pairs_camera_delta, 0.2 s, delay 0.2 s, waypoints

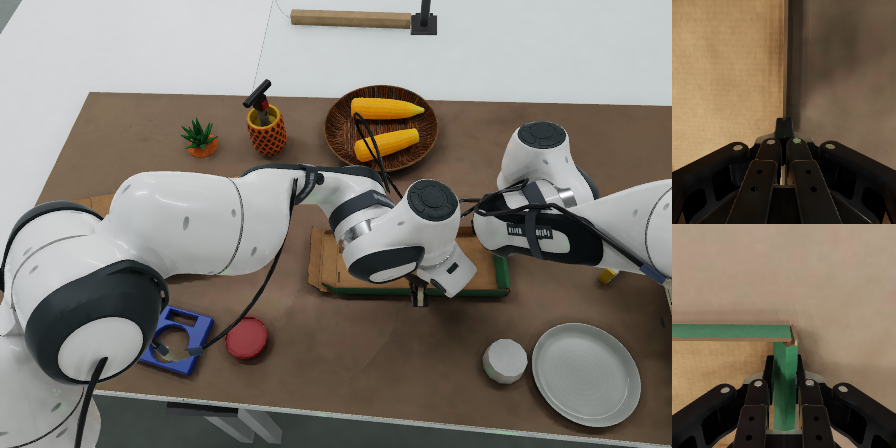R 338 45 1042, 7 53 85, 100 0 -8, 19. L 157 126 983, 7 46 88, -3 89 -46, 3. Camera 949, -6 -52 -85

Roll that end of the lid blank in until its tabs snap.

R: position x=-1 y=-3 z=-4 rotation rx=+0.2 ry=+0.0 rz=+0.0 grip=-1 | L: position x=-4 y=+10 z=+10 rotation rx=-1.4 ry=-0.2 rz=+0.4 grip=-3
